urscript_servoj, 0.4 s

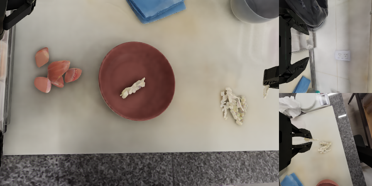R joints -63 -87 83 -113 34 -42 58, 291 -382 88, 0 0 -100, 28 96 0, 16. L joints 19 9 5 -138 8 40 -6, 487 231 188, 95 -13 -28, -14 -99 -2, 95. Camera 147 193 716, 17 -35 -92, -6 -94 34
servoj([-1.0920, -1.5236, 1.4515, -1.9636, 0.5853, -0.7331, 1.0067]) # right
rq_move(213) # right
servoj([0.3399, 0.1567, 0.0886, -2.4021, 0.1388, 0.6895, -0.0999]) # left
rq_move(0) # left

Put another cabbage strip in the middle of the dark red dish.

servoj([-1.0885, -1.5056, 1.4545, -2.0409, 0.5237, -0.6031, 1.0822]) # right
rq_move(255) # right
